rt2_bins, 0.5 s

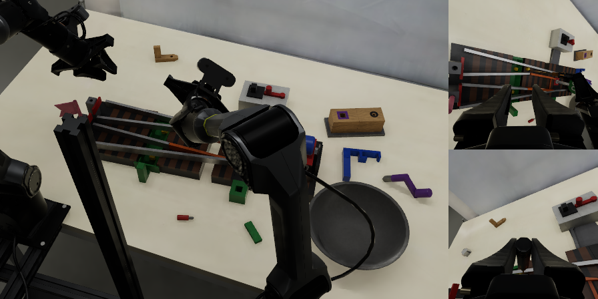R 351 42 174, 83 30 -47, 5 -88 -46, 19. L 292 247 207, 40 -43 -81, 28 -78 56, 28. Camera -360 -317 960, 57 25 -78, 40 -92 0

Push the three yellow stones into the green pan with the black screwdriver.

0 127 136 128 128 128 128 255 128 128 128 128 128 128 183
